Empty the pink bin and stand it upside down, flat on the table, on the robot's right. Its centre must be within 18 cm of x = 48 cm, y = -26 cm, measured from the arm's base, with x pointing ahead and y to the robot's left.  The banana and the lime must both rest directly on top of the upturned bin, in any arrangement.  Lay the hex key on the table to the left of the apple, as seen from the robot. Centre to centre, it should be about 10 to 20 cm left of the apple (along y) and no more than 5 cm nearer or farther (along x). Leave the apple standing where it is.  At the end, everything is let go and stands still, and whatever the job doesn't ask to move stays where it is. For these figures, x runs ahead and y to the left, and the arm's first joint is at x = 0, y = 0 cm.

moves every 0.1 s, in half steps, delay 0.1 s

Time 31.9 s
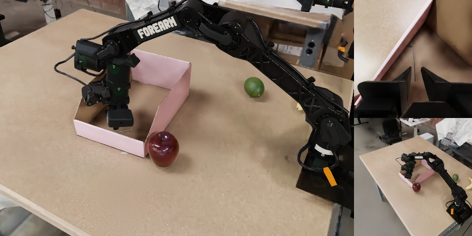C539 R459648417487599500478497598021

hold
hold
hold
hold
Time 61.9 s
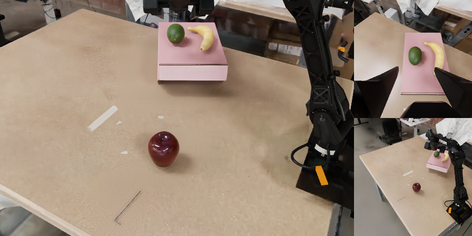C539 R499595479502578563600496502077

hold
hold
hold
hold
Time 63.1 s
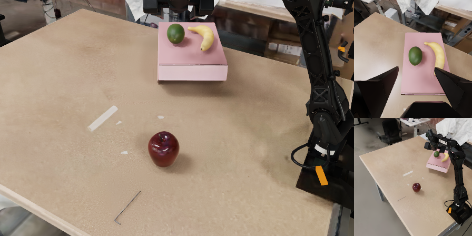C539 R499596479502578563600496502077

done
